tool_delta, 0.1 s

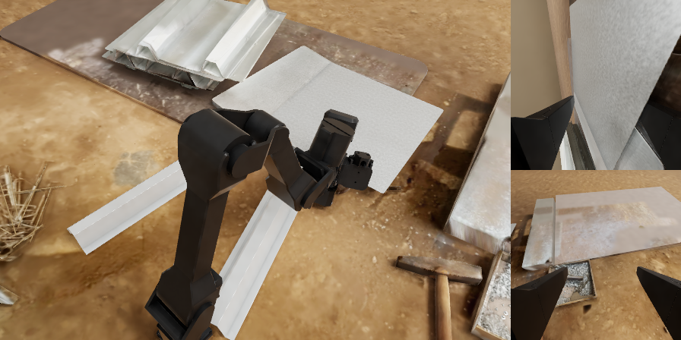R 498 429 172, 55 64 54, 72 -2 -70, 86. L 166 664 625, 38 44 81, -20 90 -39, 71. Camera 723, 0 76 65, 100 0 0

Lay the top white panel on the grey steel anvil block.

R500500500500500500500 L499486492507500499473
